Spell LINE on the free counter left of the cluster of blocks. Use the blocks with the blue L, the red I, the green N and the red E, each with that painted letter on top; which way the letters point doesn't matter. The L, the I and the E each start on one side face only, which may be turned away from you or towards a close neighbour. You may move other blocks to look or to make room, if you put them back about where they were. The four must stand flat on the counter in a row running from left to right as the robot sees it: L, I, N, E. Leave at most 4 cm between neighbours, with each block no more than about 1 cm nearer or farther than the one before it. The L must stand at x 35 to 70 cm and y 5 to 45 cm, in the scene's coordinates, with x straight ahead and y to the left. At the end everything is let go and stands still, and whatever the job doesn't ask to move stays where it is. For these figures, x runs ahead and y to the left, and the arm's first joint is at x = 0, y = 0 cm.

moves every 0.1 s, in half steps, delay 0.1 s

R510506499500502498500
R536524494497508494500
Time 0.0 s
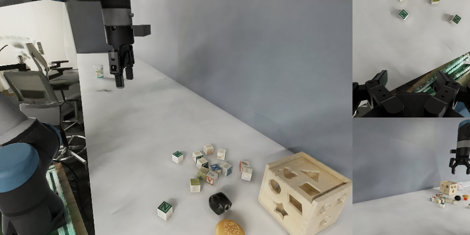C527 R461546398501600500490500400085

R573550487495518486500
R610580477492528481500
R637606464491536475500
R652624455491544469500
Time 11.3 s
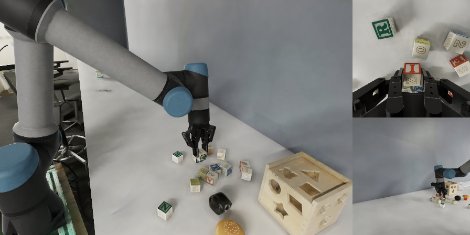C527 R521608396503598481585508552028

R490452521538482540490
R490450521538482540490
R488450521538482540490
R488452519536484541490
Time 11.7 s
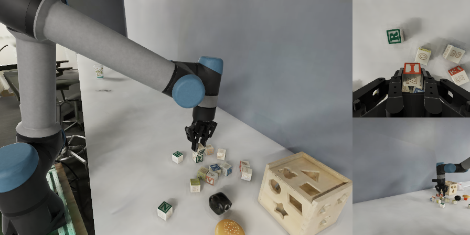C527 R519603399486599496579514560028

R491464515527488529490
R497474510520492520490
R501482506511496511490
R502488504507498505490
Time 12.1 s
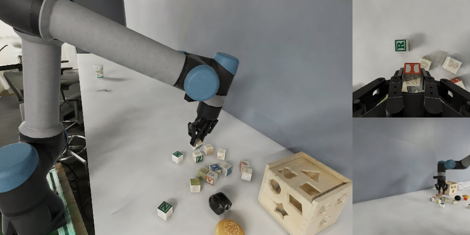C527 R518600400474596506574516565028

R504492502
R504494500
R504494500
R504496500
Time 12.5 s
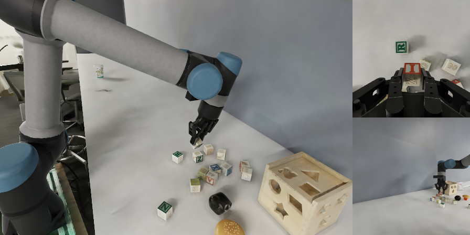C527 R518599400472596507574516566028

hold
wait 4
R495506507502498502490
R478518524509498507490
R455536553522496516490
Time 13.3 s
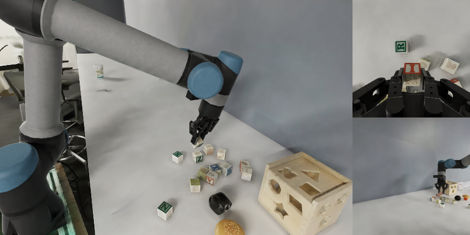C527 R518599401472596508574516566028

R426556588535494525490
R399570619548494535490
R376576645561496542490
R358574663569500549490
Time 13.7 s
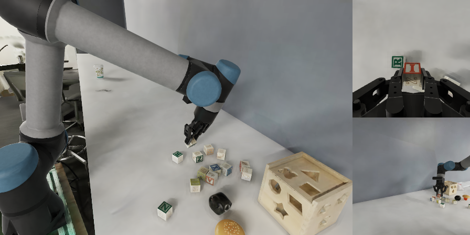C527 R510605411462590521571513570028

R351564674576506553490
R351552676578510552490
R358536669577516551490
R373524655573522549490
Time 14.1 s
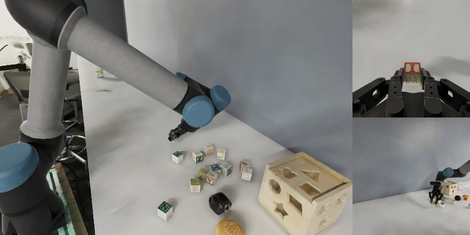C527 R492613432446569548570506571028

R391514638565526544490
R411508615556526539490
R433504593543524532490
R452502567532520523490
